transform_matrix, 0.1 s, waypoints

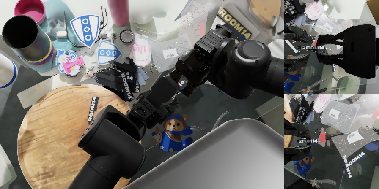R 268 -181 73, -7 26 -96, -97 -25 1, 20. L 262 -146 70, 15 -60 -79, -97 -24 0, 32. Camera 158 5 972, 16 -9 -98, -49 -87 0
right matrix: 0.239 -0.968 -0.071 0.268 -0.934 -0.250 0.255 -0.181 -0.265 0.005 -0.964 0.073; gripper: 0.020
left matrix: 0.191 -0.970 0.149 0.262 -0.765 -0.242 -0.597 -0.146 0.615 0.000 -0.788 0.070; gripper: 0.032

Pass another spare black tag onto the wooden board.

right matrix: 0.238 -0.969 -0.071 0.268 -0.934 -0.248 0.257 -0.181 -0.267 0.005 -0.964 0.072; gripper: 0.013
left matrix: 0.189 -0.970 0.151 0.263 -0.765 -0.241 -0.597 -0.145 0.616 -0.002 -0.788 0.070; gripper: 0.000
